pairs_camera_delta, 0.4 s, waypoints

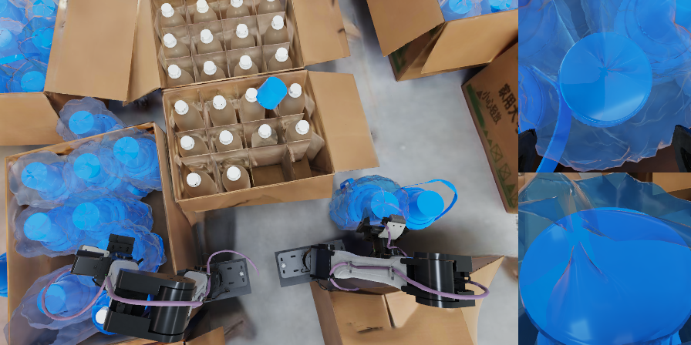R 389 134 956, 14 -81 57, 99 16 -1, 89. L -435 256 892, -48 10 87, 19 -96 22, 89. Camera 1397, 0 -22 -97

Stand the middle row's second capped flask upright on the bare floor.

R: position x=-6 y=+0 z=+5 rotation rx=+2.2 ry=-0.4 rz=+0.7 grip=-41 | L: position x=+0 y=+0 z=+0 grip=+1
